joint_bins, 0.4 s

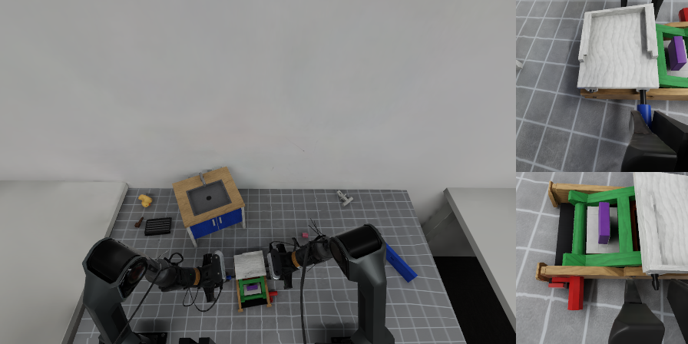R joints 22 118 -41 -89 -36 16, 241 -65 26, -4 62 -79, 99 15 7, 34. L joints -27 108 -20 47 -34 4, 213 84 45, 23 -58 -78, -97 -16 -16, 13. Camera -78 -27 965, 63 1 -78, 1 -100 0

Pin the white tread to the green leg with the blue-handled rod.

128 128 128 128 128 128 87 121 129 124 123 131 125 0
